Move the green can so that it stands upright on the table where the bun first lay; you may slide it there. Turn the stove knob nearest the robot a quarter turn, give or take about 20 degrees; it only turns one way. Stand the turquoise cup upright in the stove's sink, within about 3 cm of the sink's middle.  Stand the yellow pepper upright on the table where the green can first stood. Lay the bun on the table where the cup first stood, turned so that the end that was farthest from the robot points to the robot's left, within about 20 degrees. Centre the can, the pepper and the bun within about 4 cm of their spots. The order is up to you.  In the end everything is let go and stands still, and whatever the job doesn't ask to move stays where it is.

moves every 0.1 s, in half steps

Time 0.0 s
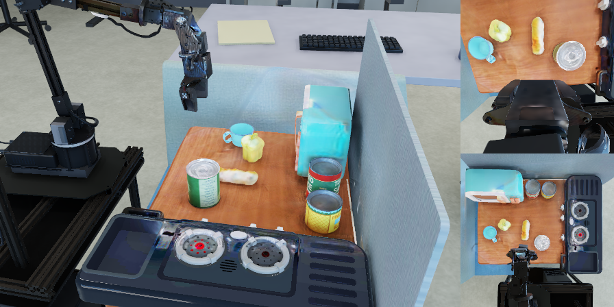C533 R484601457510600501529497596048

R518510521497508501481
R533522540496516505481
R541534554496516507489
R542540558495516509500
R541538560496516507500
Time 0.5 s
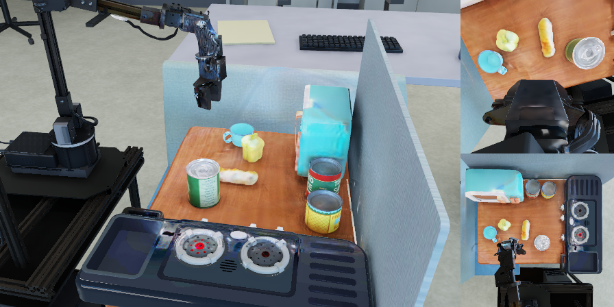C533 R491606467506600500547497588030

R527528540494508504500
R525530540494508506500
R531534546493516508500
R536544556494518511500
R520532536495508509500
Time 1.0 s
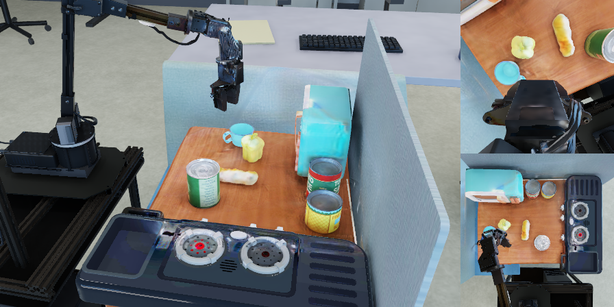C533 R500613477503600498561500580030

R520532536495508509500
R528536543495518509500
R534546551494520511500
R517536537495510509500
R514536534495508509500
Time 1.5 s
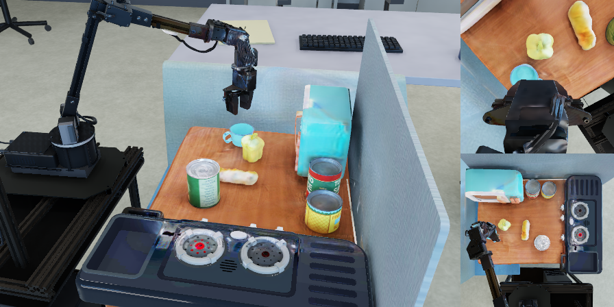C533 R506620486498600496571504570030

R518532534495514509500
R520536534497512509500
R511534531497508509500
R508526526496506507500
R504518518498504506500
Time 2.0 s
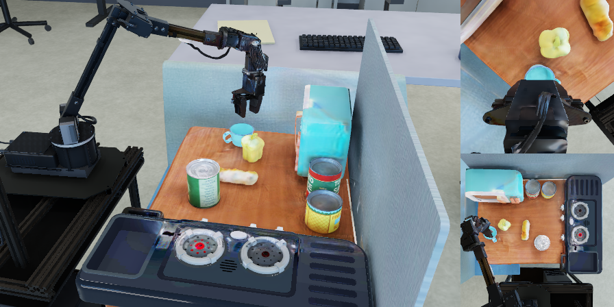C533 R512625492495600495579507561030

R503516516498504506500
R502514513498504506500
R501514515498504506500
R500516513498504506500
R500516513498504506500
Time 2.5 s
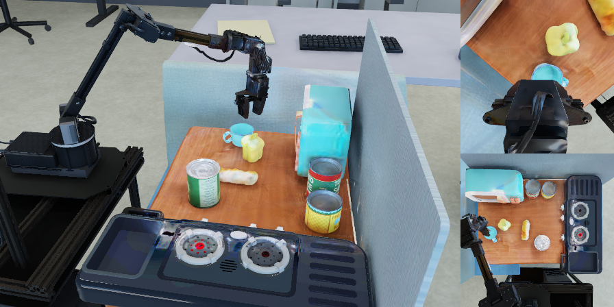C533 R514628494494600495581508558030

R500514513498504506500
R499510510
R496508505
R494504504
R494504504
R494502504
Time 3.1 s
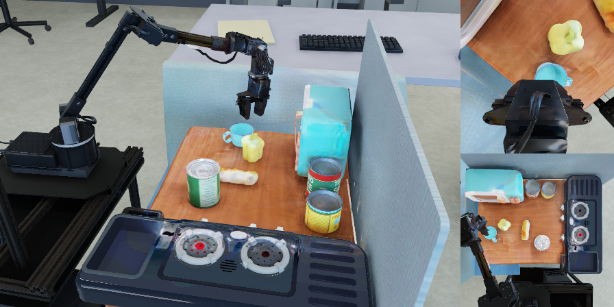C533 R514629496492600495582509556030

R494502504
R495502503
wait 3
R498516499498498499500
R501532498
R501542498
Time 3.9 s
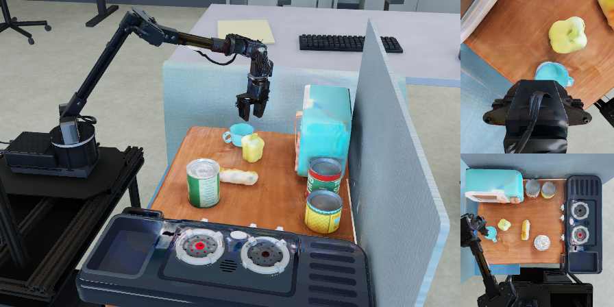C533 R514630496492600494582510557030

R501546496
R502544494
R501540496
R499526496
R499516496
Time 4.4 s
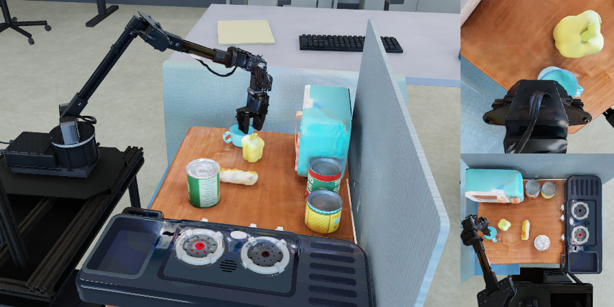C533 R514640496491599494582511557030

R503506497497498497494
R503506497497498497494
R503504497499500497488
R503502497499500497488
R503502497499498497488
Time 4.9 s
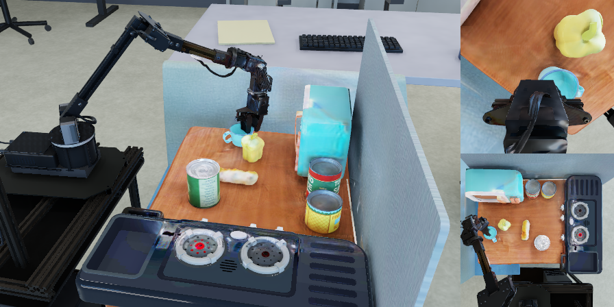C533 R514640497491599494582510557016

R503500497499498497491
R501504498498500499493
R501500496498500499495
R501502496500500500495
R501502498500500500495
R501502498500500500504
R503468499
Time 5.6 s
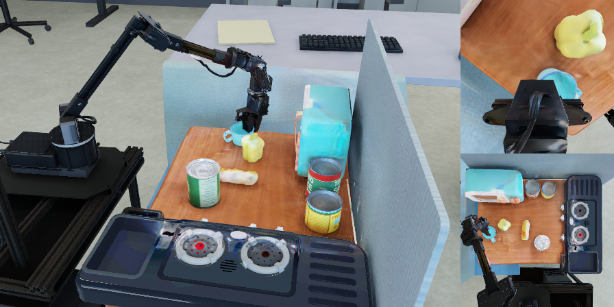C533 R514640497492599494582510557006

R502436501
R500418500
R504412501
R502442501
R502474501
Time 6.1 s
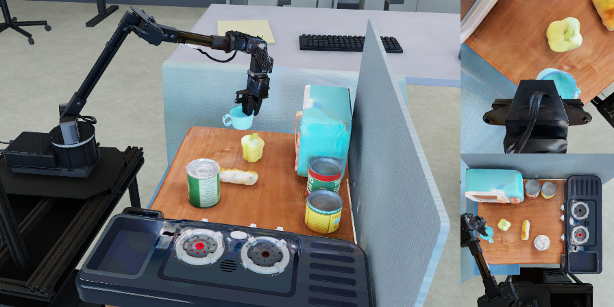C533 R514628496491599494582511556006

R498490499
R498492499
R498492499
R499492497
R500492500
R500496500
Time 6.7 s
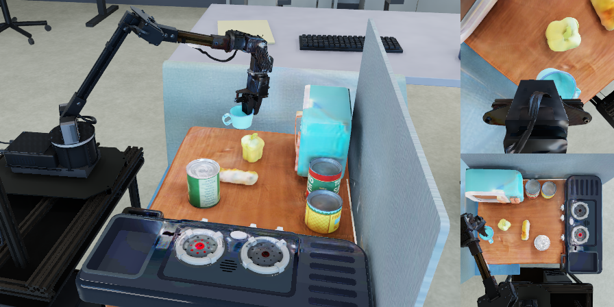C533 R514628496490599493582512556006

hold
hold
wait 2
R490492472501498498500
R480490445
R485488457
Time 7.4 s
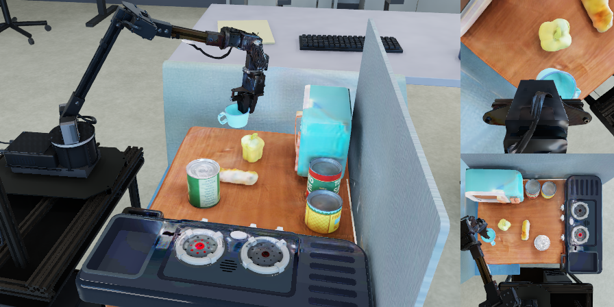C533 R511625493491599493581511558006

R487486449501498496500
R476484439501494498500
R468478430501496498500
R483482450
R483486450501498496500
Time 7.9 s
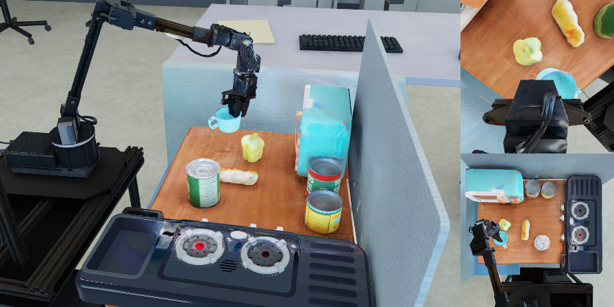C533 R505621481492599493578511561006

R473488441
R466484430501496498500
R482486448
R482490448499500497500
R471494440501494498500
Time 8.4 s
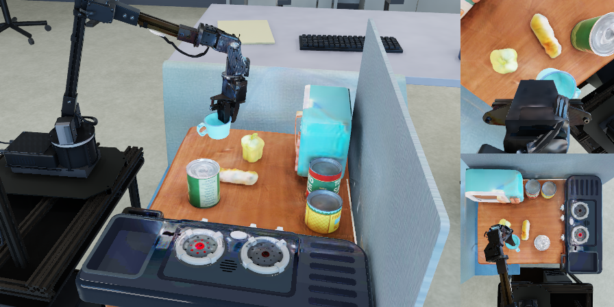C533 R498619469492599492575511565006

R465492427501496498500
R480490447
R479494449501500498500
R470498439501494498500
R463496427499496497500
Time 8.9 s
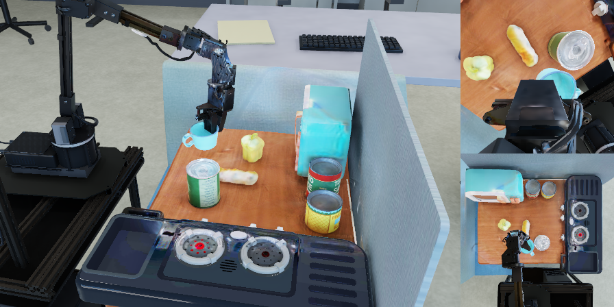C533 R492617457492599492572511569006

R478498446
R477500448501500498500
R470502439501496498500
R463500427501498498500
R474500445
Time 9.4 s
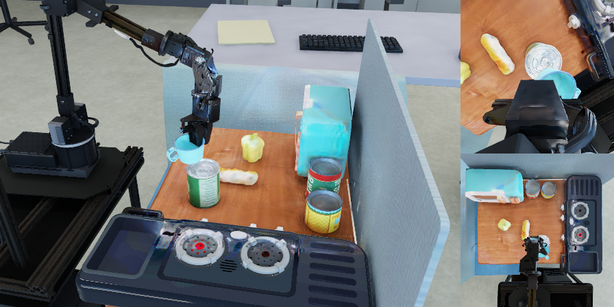C533 R485616444493599492569511572006

R473502447498500499500
R470502439499494497500
R463502429501496498500
R473502447
R471508448500502500500
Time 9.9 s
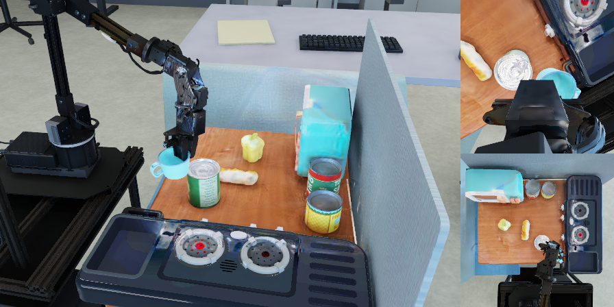C533 R479616430494599491566511575006

R467512441500496500500
R460516430500498500500
R471512448
R471514448500502500500
R470516439500494500500
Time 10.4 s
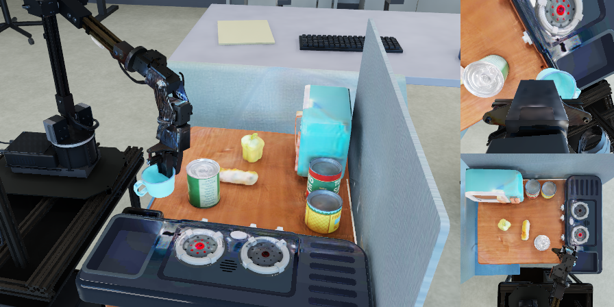C533 R472618417495599490562511578006

R463518427
R471516448500502500500
R468520449500500500500
R470522439499494497500
R463524433
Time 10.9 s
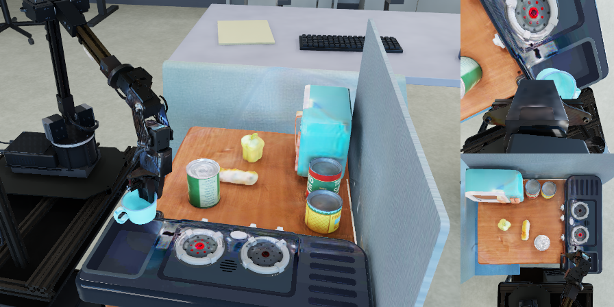C533 R465622404495599490558511581006

R466540449502502501500
R476548465
R483540482
R490536492
R495534496
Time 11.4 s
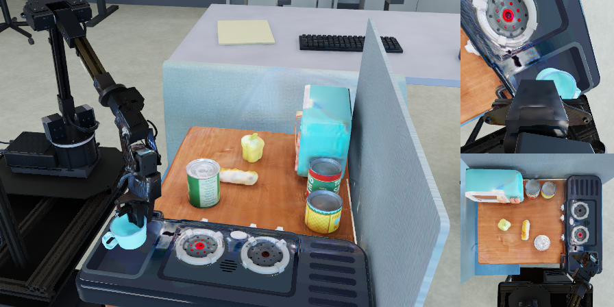C533 R462628397496599489559511580006

R498536499
R496532501
R496528499
R496522501
R496520501
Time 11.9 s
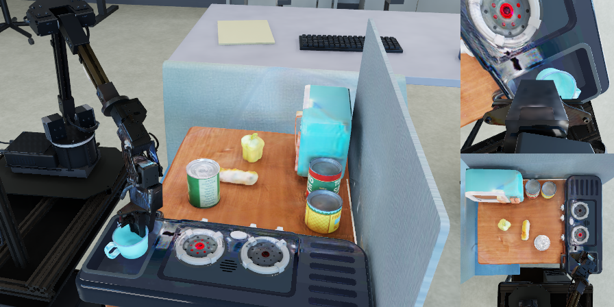C533 R462634397496599489558511581006

R496522501
R498524499
R496520501
R496512499
R496508499
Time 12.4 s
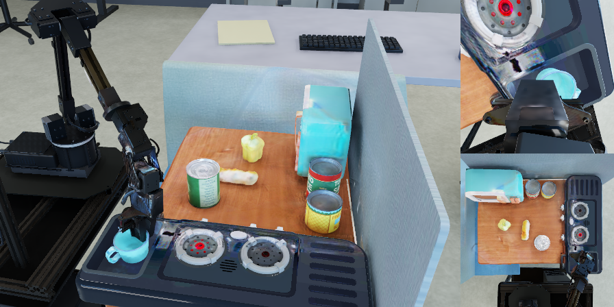C533 R462636397496599489558511581006

R496508499
R496506499
R498506499
R496506501
R497504501
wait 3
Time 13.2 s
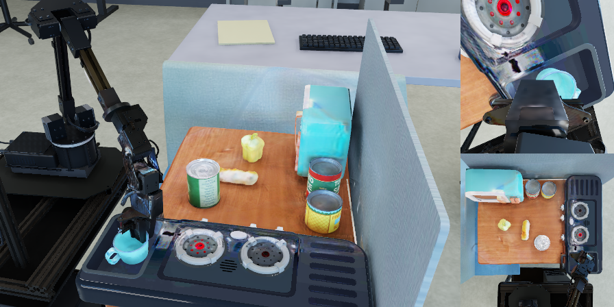C533 R462637397496599489558511581006

R497502501500500500514
R496504501502500501514
R497500501501500503510
hold
hold
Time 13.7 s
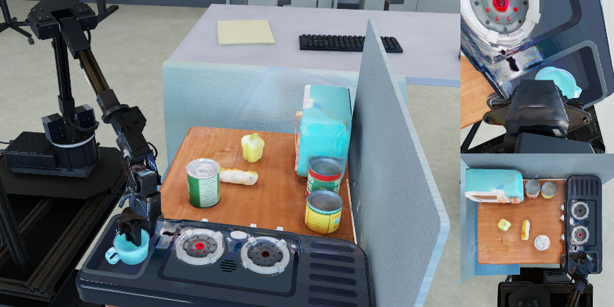C533 R461638397495599490558511581019

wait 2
R506472502
R509448503501500498500
R522452509496508505518
R538458513489518509518
R557478525485530518511
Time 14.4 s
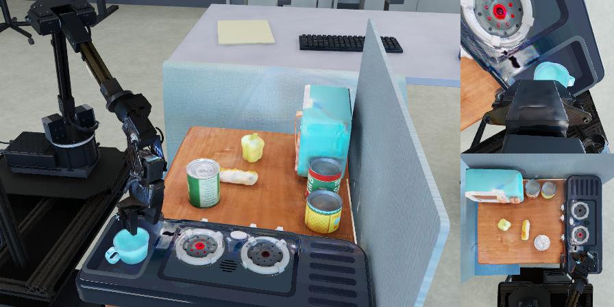C533 R463630398487598488567518572036

R573486535482538523500
R580494539481538525500
R581502542483536526500
R581504542482538528500
R577506540482542528500
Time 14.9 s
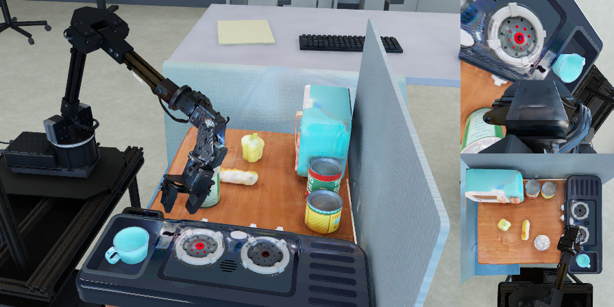C533 R478627404462591483583541538037

R577514540482540528500
R575522540482542528500
R561540537485540525500
R549552531485538525500
R528556522491532520500
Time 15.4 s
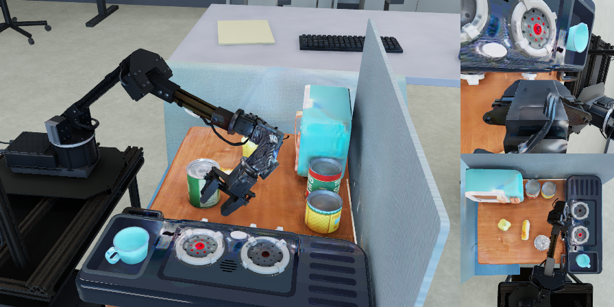C533 R494632412436576491577564495037

R513554513492524516500
R503532509497514509500
R502514507
R503500505
R503498505
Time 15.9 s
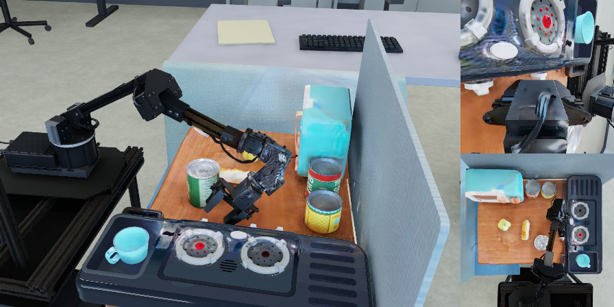C533 R495637412431572494572568488037

R503498505
R503498505
R503498505
hold
hold
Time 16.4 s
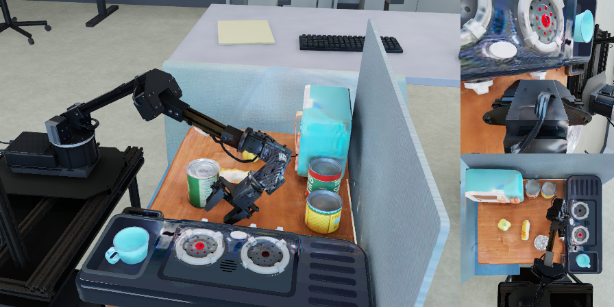C533 R495637413431572495572568487037

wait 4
R489508494
R482512490499502497500
R481512487
R485508487
R487506487
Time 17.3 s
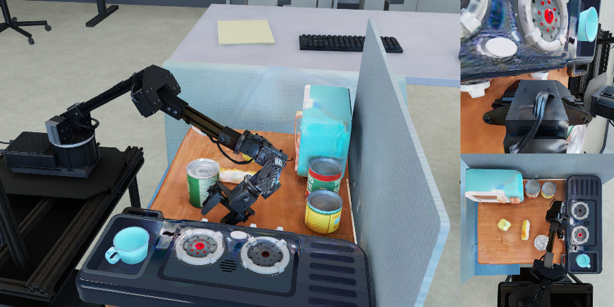C533 R493640413431572495572568488037

R488508492
R489506490
R491504491
R489506490
R487506487
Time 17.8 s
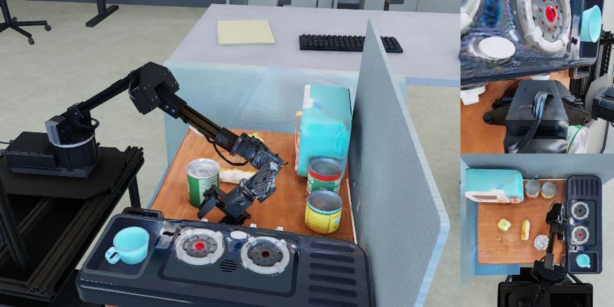C533 R491642413431572494572568488037

R493502489499502497494
R497500491499502497494
R497500491499500497488
R497500491499500497488
R497498491499500497488
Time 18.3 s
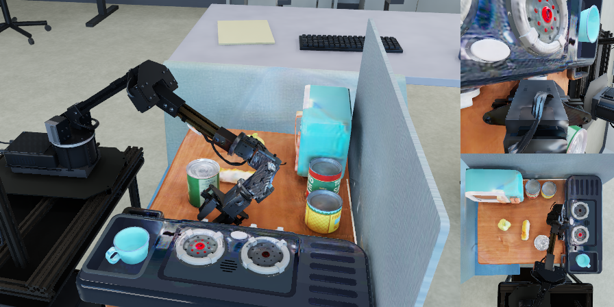C533 R490642413431572495572568488024

R499500491499500497488
R501502492499500497489
R501504492499500497490
R500504494499500497494
R500504494499500497494
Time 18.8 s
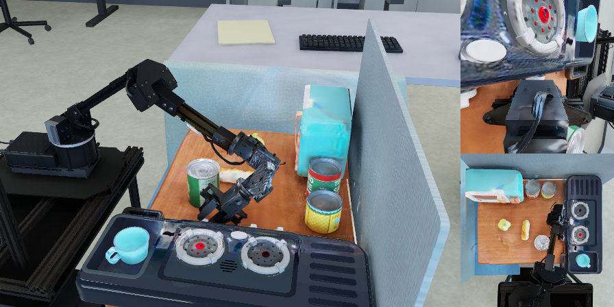C533 R489641413430571496571569487017

R502502494499500497494
R502504494499498497504
R501504496
R501502496
R500504494
R502504494
R502504494
R501504496
R501504496499500497520
R502504494499500497520
R499502496500500500513
